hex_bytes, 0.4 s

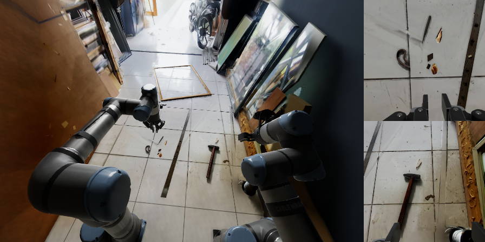R 353 562 429, 4 89 45, 100 1 -9, 88. L -147 713 611, 0 100 0, 100 0 -9, 21. Camera 986, 2 71 70, 100 -3 0

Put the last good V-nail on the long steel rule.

done
